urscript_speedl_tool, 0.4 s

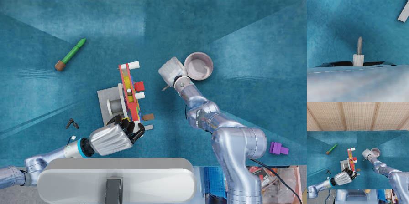R 74 1081 252, 2 96 -26, -60 22 77, 17, tips -14 95 110, -33 107 139, -35 76 91, -47 74 74, -61 70 60. L -50 865 77, 63 68 38, 75 -66 -6, 21, tips 7 96 115, 30 111 144, 31 83 91, 43 84 73, 56 79 58. Camera 1152, 0 99 16, 100 0 0

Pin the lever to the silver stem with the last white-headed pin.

speedl(in_tool([0.112, -0.078, -0.263, -0.33, 0.16, 0.34]), a=5) # right
rq_move(255) # right
set_thumb([0.000, 0.000, 0.000]) # right
set_index([0.000, 0.000, 0.000]) # right
set_middle([0.000, 0.000, 0.000]) # right
set_ring([0.000, 0.000, 0.000]) # right
set_little([0.000, 0.000, 0.000]) # right
speedl(in_tool([0.000, 0.000, 0.000, 0.00, 0.00, 0.00]), a=5) # left
rq_move(255) # left
set_thumb([0.000, 0.000, 0.000]) # left
set_index([0.000, 0.000, 0.000]) # left
set_middle([0.000, 0.000, 0.000]) # left
set_ring([0.000, 0.000, 0.000]) # left
set_little([0.000, 0.000, 0.000]) # left
